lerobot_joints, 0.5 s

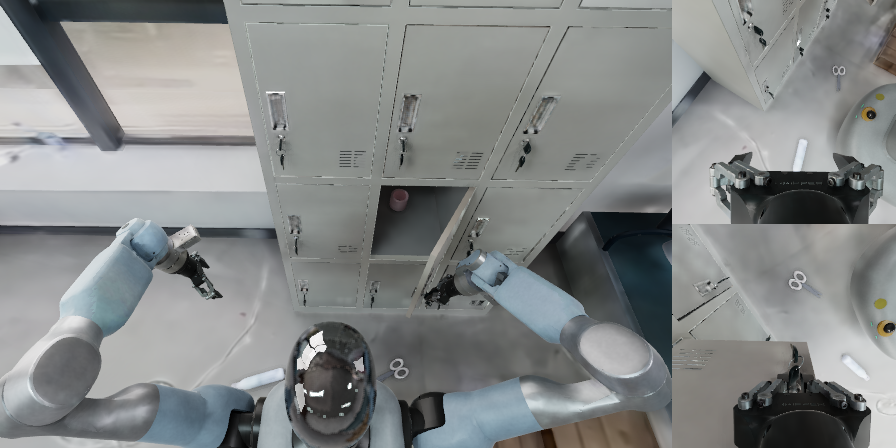R joints 108 40 -155 115 -100 22 37, 393 -287 665, 18 32 -93, -86 50 1, 17. L joints 56 57 -15 -108 -84 19 57, 370 335 790, 14 -26 -96, -85 -52 1, 103. Camera -101 -7 1778, 56 1 -83, 2 -100 0
{"right_j1.pos": 108.1, "right_j2.pos": 39.8, "right_j3.pos": -155.4, "right_j4.pos": 115.1, "right_j5.pos": -100.2, "right_j6.pos": 21.9, "right_j7.pos": 37.2, "right_grip.pos": 16, "left_j1.pos": 55.9, "left_j2.pos": 57.0, "left_j3.pos": -15.1, "left_j4.pos": -108.5, "left_j5.pos": -83.9, "left_j6.pos": 19.1, "left_j7.pos": 57.5, "left_grip.pos": 100}

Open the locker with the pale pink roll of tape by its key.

{"right_j1.pos": 111.3, "right_j2.pos": 35.7, "right_j3.pos": -158.6, "right_j4.pos": 112.2, "right_j5.pos": -110.6, "right_j6.pos": 17.8, "right_j7.pos": 45.5, "right_grip.pos": 0, "left_j1.pos": 55.9, "left_j2.pos": 57.0, "left_j3.pos": -15.1, "left_j4.pos": -108.5, "left_j5.pos": -83.9, "left_j6.pos": 19.1, "left_j7.pos": 57.5, "left_grip.pos": 100}
